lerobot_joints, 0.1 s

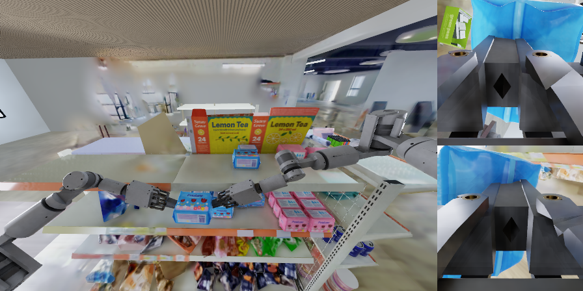R joints -1 56 -4 -109 66 23 105, 466 34 315, 10 83 -54, 13 -55 -82, 0. L joints 67 54 -79 -111 -100 64 -51, 460 193 318, -4 -93 -36, 10 -36 93, 0. Torso joints 138. Base. Camera 96 -1 779, 90 2 -44, 1 -100 -1
{"right_j1.pos": -0.5, "right_j2.pos": 56.2, "right_j3.pos": -3.7, "right_j4.pos": -108.6, "right_j5.pos": 65.6, "right_j6.pos": 22.7, "right_j7.pos": 104.6, "right_grip.pos": 0, "left_j1.pos": 67.3, "left_j2.pos": 54.2, "left_j3.pos": -78.7, "left_j4.pos": -111.1, "left_j5.pos": -100.3, "left_j6.pos": 64.4, "left_j7.pos": -50.6, "left_grip.pos": 0, "t1.pos": 138.2, "forward.pos": 0.0, "left.pos": 0.0, "turn_left.pos": 0.0}

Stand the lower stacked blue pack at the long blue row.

{"right_j1.pos": -4.2, "right_j2.pos": 56.3, "right_j3.pos": -2.3, "right_j4.pos": -108.7, "right_j5.pos": 60.7, "right_j6.pos": 21.8, "right_j7.pos": 106.0, "right_grip.pos": 0, "left_j1.pos": 68.9, "left_j2.pos": 54.6, "left_j3.pos": -79.0, "left_j4.pos": -110.8, "left_j5.pos": -99.9, "left_j6.pos": 64.3, "left_j7.pos": -48.3, "left_grip.pos": 0, "t1.pos": 138.2, "forward.pos": -0.1, "left.pos": 0.0, "turn_left.pos": 0.0}
